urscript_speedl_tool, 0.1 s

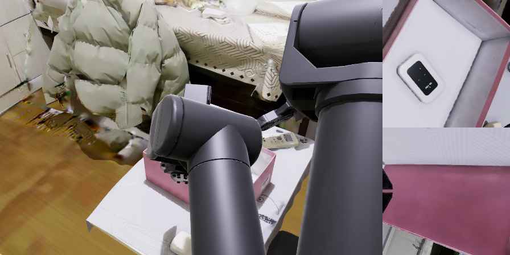R 193 629 769, -90 33 -29, -19 -89 -41, 4. L 12 546 514, 9 82 56, 99 -1 -14, 86. Camera 721, 0 64 77, 100 0 0

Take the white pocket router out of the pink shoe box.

speedl(in_tool([0.013, 0.000, -0.004, 0.01, 0.07, -0.03]), a=5) # right
rq_move(255) # right
speedl(in_tool([0.000, 0.000, 0.000, 0.00, 0.00, 0.00]), a=5) # left
rq_move(54) # left
